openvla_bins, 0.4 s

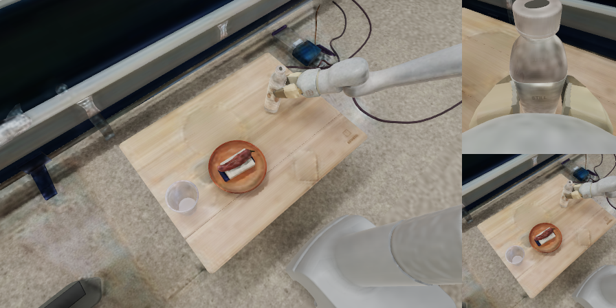R 178 -249 982, -82 -3 58, 34 -84 43, 61. Camera 900, 0 -45 -89

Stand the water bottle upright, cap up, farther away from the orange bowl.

128 131 133 128 128 128 42
